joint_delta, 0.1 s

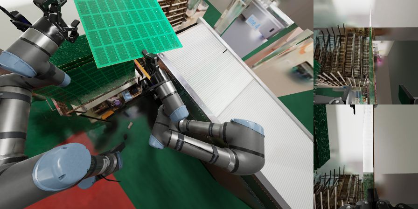R joints -38 -61 -128 14 48 -93, 478 -203 351, 98 17 5, -5 0 100, 4. L joints -86 -109 -83 13 49 -91, 742 46 349, 80 -61 0, 0 1 100, 70. Camera 182 -100 674, 18 -23 -96, -32 -93 16

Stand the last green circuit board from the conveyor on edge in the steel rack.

R506502498499496499496 L500500500500500500499
